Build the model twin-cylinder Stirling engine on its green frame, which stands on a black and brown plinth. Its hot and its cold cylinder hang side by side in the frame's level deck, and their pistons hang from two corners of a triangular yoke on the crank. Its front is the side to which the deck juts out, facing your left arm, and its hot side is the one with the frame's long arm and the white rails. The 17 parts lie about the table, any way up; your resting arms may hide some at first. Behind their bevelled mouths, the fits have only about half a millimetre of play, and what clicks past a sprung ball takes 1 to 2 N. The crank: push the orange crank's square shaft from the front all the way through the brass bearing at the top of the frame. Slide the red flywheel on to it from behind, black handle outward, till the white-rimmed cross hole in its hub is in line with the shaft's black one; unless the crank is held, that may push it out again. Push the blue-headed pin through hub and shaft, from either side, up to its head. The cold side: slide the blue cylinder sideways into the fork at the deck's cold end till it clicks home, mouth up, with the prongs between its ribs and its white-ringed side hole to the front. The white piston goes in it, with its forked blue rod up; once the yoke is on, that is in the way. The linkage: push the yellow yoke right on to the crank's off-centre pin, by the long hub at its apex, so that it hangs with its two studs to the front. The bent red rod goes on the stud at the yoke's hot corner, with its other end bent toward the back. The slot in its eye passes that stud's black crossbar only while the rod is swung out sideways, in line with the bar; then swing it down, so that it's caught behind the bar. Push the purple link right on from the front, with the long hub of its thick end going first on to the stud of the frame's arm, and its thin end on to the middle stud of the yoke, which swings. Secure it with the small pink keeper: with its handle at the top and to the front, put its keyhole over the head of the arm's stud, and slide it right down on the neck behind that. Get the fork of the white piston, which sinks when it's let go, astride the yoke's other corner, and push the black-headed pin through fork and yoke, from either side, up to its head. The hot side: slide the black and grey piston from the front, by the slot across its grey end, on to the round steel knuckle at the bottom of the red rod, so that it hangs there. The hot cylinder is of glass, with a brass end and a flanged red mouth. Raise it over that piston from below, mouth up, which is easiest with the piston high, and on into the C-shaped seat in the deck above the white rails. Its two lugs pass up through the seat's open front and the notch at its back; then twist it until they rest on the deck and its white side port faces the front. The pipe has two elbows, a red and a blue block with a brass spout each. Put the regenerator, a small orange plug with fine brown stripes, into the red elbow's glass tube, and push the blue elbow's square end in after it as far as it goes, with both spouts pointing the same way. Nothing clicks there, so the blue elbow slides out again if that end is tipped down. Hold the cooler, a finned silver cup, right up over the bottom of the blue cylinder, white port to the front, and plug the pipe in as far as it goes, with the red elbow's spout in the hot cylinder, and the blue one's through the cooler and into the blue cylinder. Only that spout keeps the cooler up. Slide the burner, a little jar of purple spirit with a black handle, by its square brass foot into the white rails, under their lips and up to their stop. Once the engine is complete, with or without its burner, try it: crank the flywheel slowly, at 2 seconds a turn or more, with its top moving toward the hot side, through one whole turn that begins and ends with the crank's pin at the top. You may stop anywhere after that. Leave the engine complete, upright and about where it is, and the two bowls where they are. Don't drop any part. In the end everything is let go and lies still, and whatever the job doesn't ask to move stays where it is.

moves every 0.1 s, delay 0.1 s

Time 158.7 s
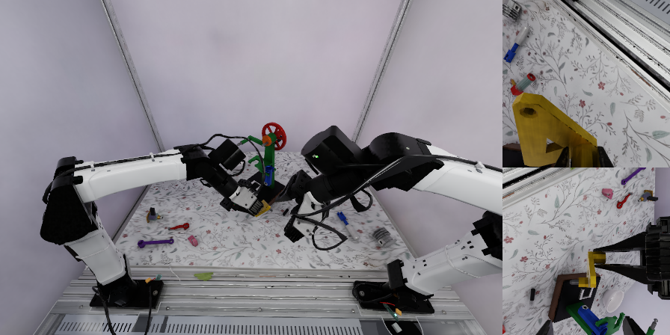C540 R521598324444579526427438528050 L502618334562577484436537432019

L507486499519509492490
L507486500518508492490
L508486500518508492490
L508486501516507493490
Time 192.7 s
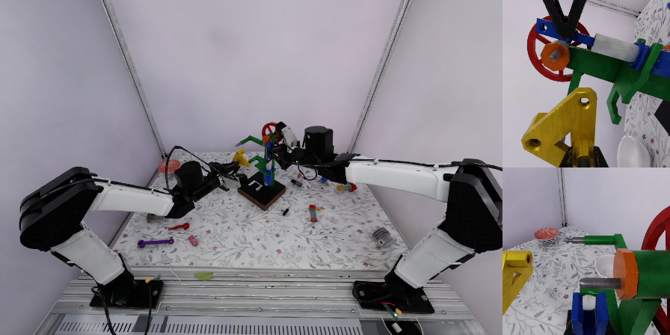C540 R512596388428524566567498574018 L487605380568502573520596479014

R500513501
R499512501
R499509501
R499505501
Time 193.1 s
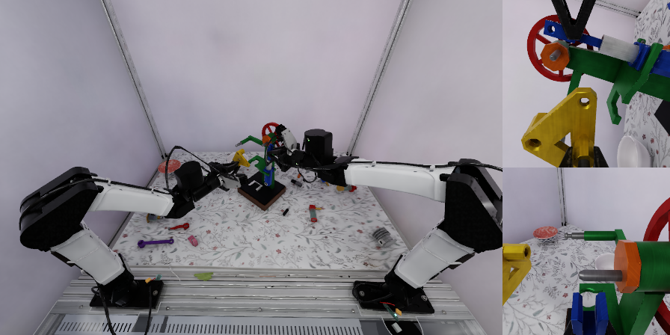C540 R512598388429524566567498574018 L487605380568502573520596479014

R500504501
R500504501
R500504501
R500503501
R500503501
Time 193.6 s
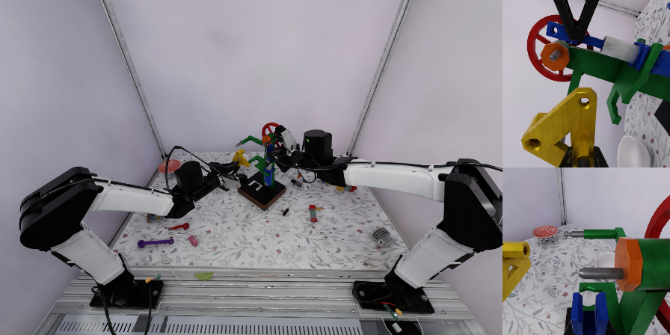C540 R512599388429525566567498574018 L487605380568502573520596479014

hold
hold
hold
hold
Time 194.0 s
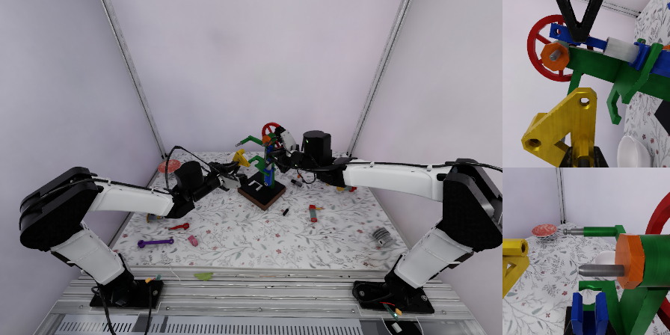C540 R512600388429525566568498574018 L487605380568502573520596479014

hold
R499506500499500500507
R499514501
R499517500500500501500
R499518500501500502500
R500511499503500504500
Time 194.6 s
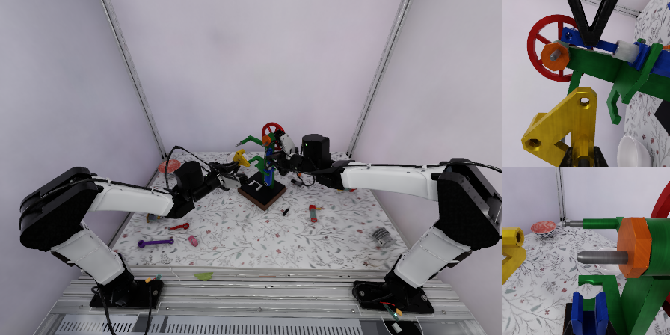C540 R512604388429526566568498574018 L487605380568502573520596479014

R500505499505499506500
R500501499506499507500
R500502499506499507500
R500503499505499507500
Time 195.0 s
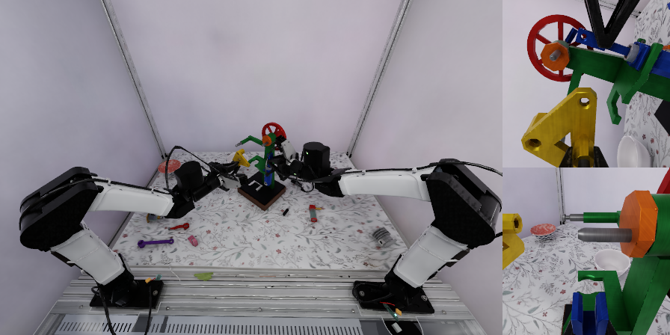C540 R512607387429520567568497573018 L487605380568502573520596479014

R500504498505499507500
R501503499505499508500
R501502498506499508500
R501501499506499508500
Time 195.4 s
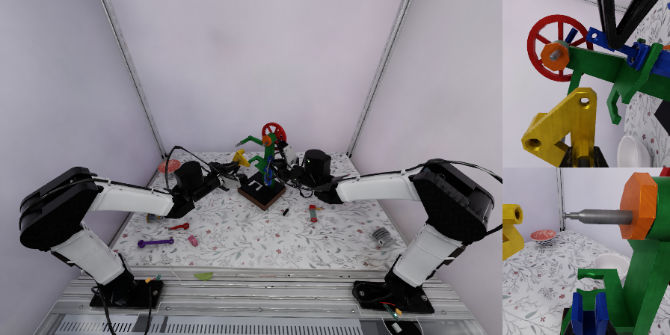C540 R513610387428513568568496573018 L487605380568502573520596479014

R500500498506499508500
R500499498506499509500
R501500498506499509500
R501499499504499507500
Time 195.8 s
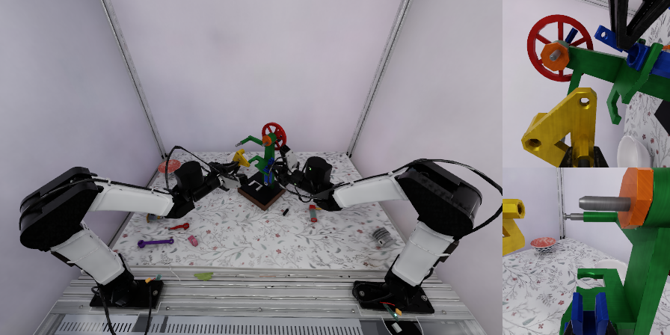C540 R513612387427505569568496573018 L487605380568502573520596479014

R500498500502499504500
R499498500
R499498500
R499498500
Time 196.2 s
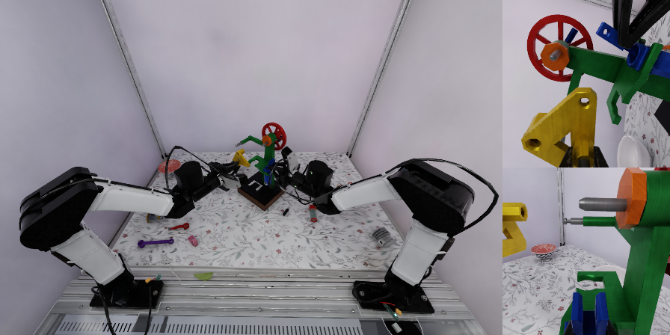C540 R514612386427500569569497573018 L487605380568502573520596479014

hold
R499498500
R498498500
R498498500
R498498499
R498498500
R498498499
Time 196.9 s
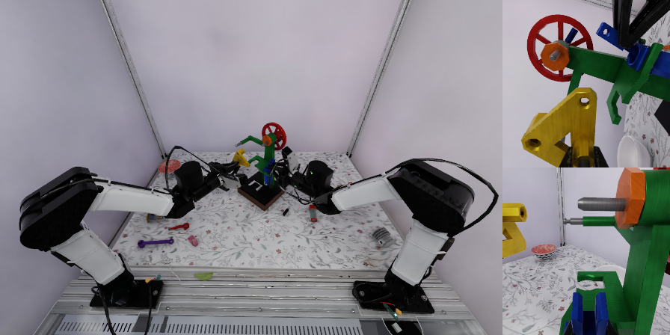C540 R514612386427500569569497573018 L487605380568502573520596479014

R498498500
R498498499 L513497501
R498498500 L524495501
R498498500 L532493502
R499499500 L528494500
R498498499 L524496499
R498498499 L519498501
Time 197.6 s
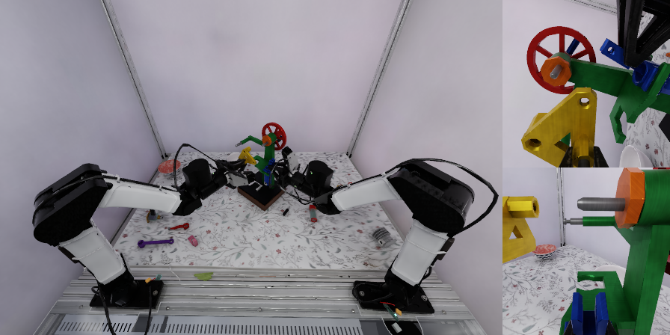C540 R514612386427500569569498573018 L493604381568501573520596480014

R498498500 L520497502
L520498500
L518498499
L517498499
